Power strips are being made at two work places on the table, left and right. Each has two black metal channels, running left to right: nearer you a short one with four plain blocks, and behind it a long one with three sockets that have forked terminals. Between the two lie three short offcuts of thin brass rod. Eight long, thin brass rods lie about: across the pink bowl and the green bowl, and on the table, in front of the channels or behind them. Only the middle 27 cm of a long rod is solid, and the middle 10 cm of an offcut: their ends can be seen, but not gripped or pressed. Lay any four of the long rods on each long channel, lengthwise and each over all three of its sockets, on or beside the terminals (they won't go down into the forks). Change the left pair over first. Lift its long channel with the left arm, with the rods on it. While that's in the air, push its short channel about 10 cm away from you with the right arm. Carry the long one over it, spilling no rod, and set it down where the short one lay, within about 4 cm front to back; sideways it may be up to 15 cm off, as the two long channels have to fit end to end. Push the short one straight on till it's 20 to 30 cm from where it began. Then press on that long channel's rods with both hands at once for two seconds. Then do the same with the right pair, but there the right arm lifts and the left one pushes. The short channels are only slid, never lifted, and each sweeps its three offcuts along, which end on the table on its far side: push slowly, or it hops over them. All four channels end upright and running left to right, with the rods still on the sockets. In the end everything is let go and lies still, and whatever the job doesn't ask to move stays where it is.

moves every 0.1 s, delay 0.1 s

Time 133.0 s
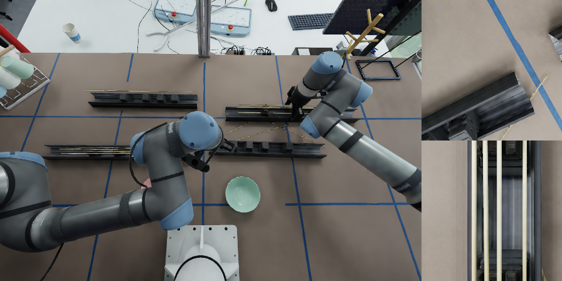C569 R597696360500600500501500400080 L514664311516594530412499548088

R498509500
R498504500
R499502500
hold
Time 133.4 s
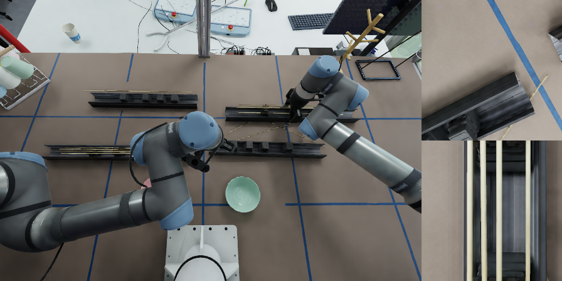C569 R597699360500600500501500400080 L514664311516594530412499548088

hold
hold
hold
R500500500500500500460 L502505500498500500500
R500500500500500500460 L504511500496499501500
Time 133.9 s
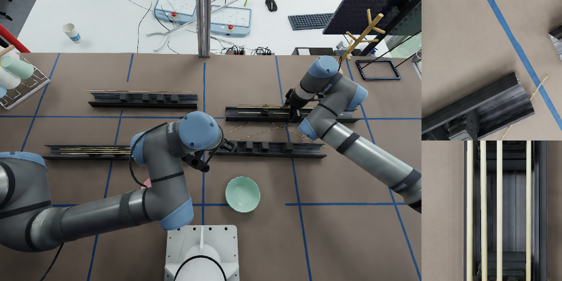C569 R597699360500600500501500400080 L514664311516594530412499548088

R500500500500500500460 L510527499489498505500
L516541498482496509500
R500500500500500500460 L521557496473494514500
R500499500499500500460 L525569495466493518500
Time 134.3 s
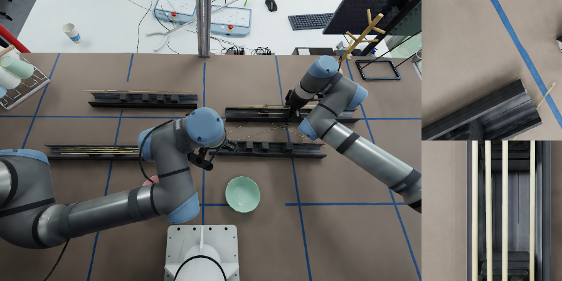C569 R597699360500600501501501400058 L516669311512597522412500547088

R500496500499500500460 L521571495470493516500
R500492500499500500460 L517570495477495512500
R500480501 L511560496485496508500
R500469502 L506552496492498504500
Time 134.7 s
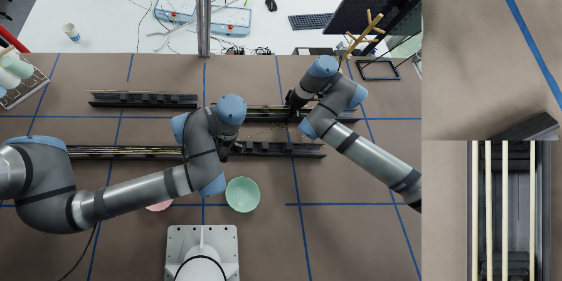C569 R597698360500600500501500400058 L522686310499600498409500542088

R500455505 L503541497496499502500
R501446506 L501534497
R501446508 L501527496
R501448510 L501522497
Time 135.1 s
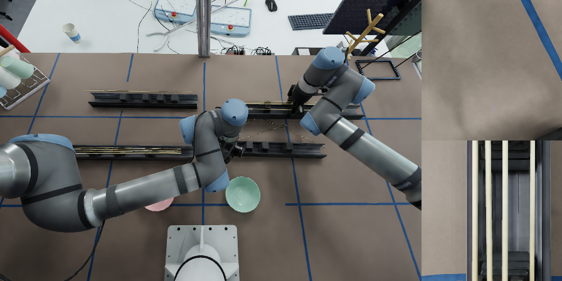C569 R597689360500600499501499400058 L522697310497600493409500541088

R500458509 L501515497
R500467508 L501510498
R500478506 L501505498
R500486504 L501503499
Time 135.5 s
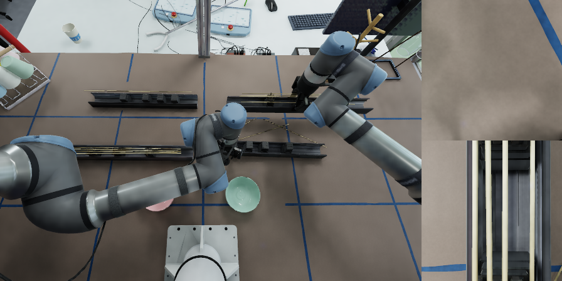C569 R597679362500600499501499400058 L522701309497600493409500541088

R500491503
R500495502
R500497502
hold
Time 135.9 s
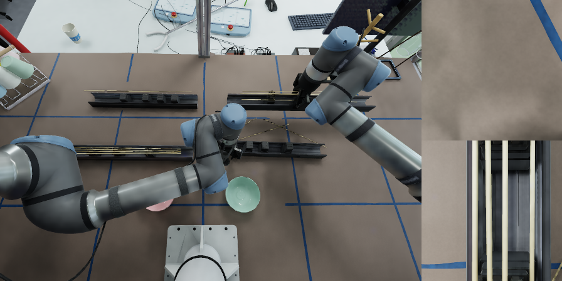C569 R597676363500600499501499400058 L522702309497600493409500541088

hold
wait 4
L499500500500498500500
L500499502500496500500
L500499503500493500500
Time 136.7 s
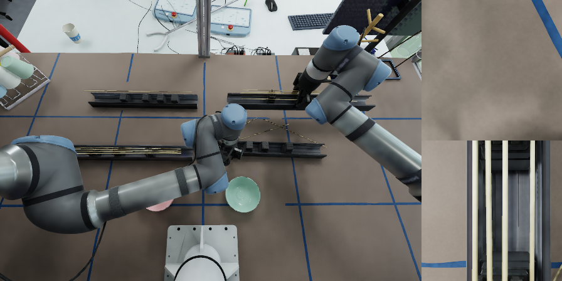C569 R597676363500600500501500400058 L523702309497600493409500541088

L500498506500490500500
L500498508501488500500
L500497512501489500500
L500497515501490499500
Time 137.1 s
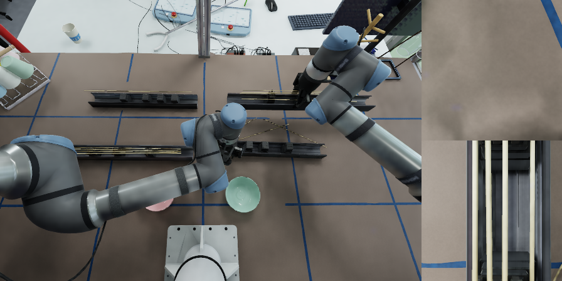C569 R597676363500600500501500400058 L523702310497600493406500534088

L500497519501493499500
L500497521502496499500
L499498523502498500500
L499498524
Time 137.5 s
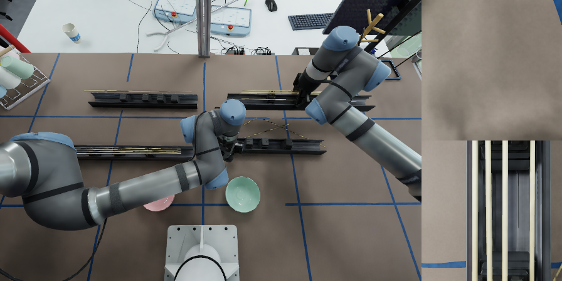C569 R597676363500600500501500400058 L523701313498600494404500528088

L499498525
L499498525502499500500
L499498525
L499498524
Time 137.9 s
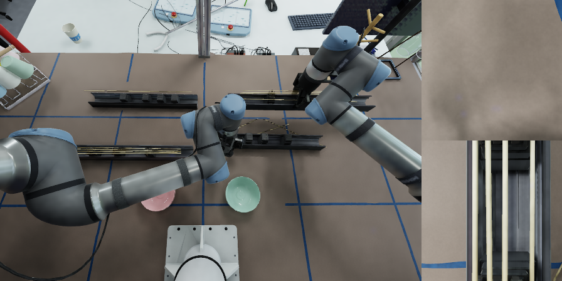C569 R597676363500600500501500400058 L523701318498600495404500528088

L499498524502499499500
L499497524
L499497524
L500497525
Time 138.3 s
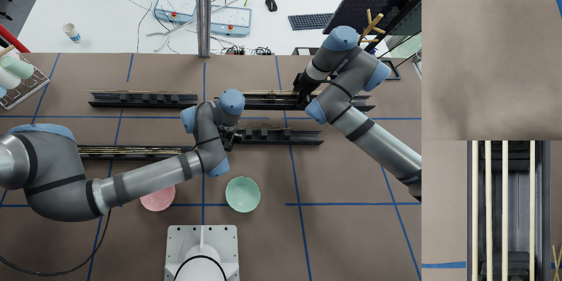C569 R597676363500600500501500400058 L523700323499600496404500527088

L500497525502500499500
L500497524
L500497524
L500497524502500500500
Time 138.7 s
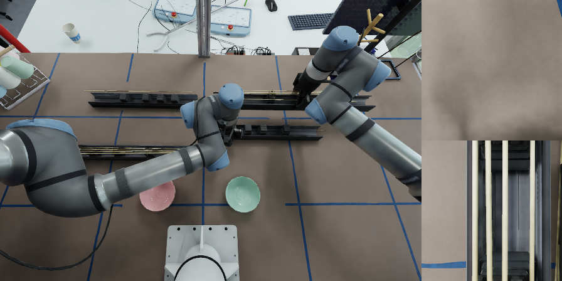C569 R597676363500600500501500400058 L523700329499600497404500527088

L499498521
L499498518
L499498514
L499498510
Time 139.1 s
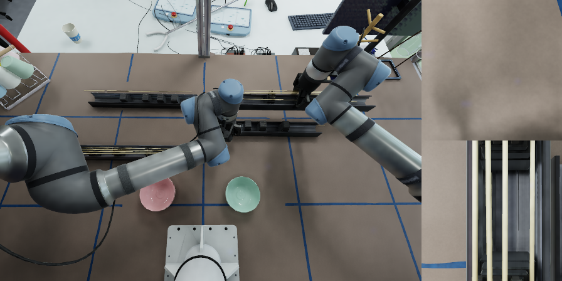C569 R597676363500600500501500400058 L523700333499600498404500526088

L500499506
L500499504
L500499503
L499499502
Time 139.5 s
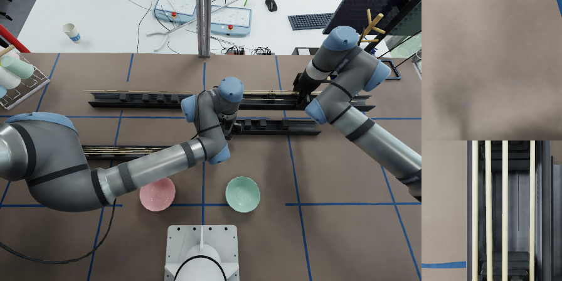C569 R597676363500600500501500400058 L523699335499600499404500526088

L499499502
hold
hold
hold
